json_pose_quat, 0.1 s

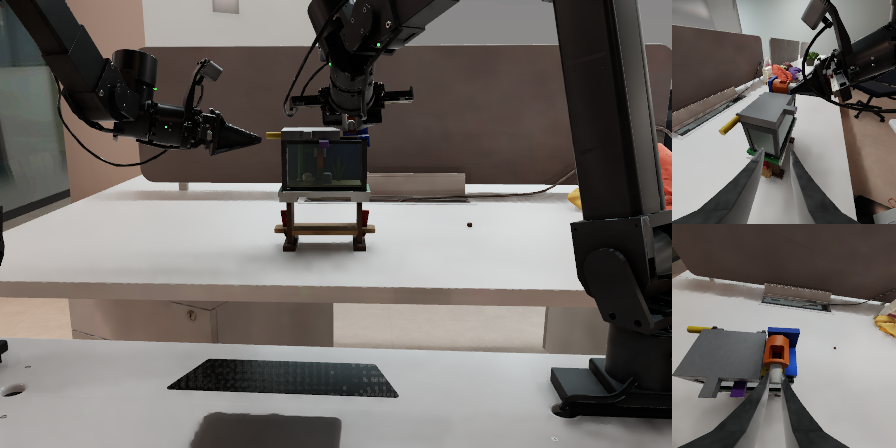R 445 -37 200, 87 5 -50, 8 -100 5, 13. L 420 114 181, 38 -91 -18, -92 -38 -2, 29. Camera -474 -85 264, 97 8 -23, 8 -100 0
{"right": {"position": [0.445, -0.037, 0.200], "rotation": [0.000, -0.864, -0.046, -0.501], "gripper": 0.013}, "left": {"position": [0.420, 0.114, 0.181], "rotation": [0.348, 0.634, -0.433, 0.538], "gripper": 0.029}}

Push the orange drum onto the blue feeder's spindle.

{"right": {"position": [0.445, -0.037, 0.199], "rotation": [0.000, -0.866, -0.047, -0.497], "gripper": 0.028}, "left": {"position": [0.420, 0.114, 0.182], "gripper": 0.030}}
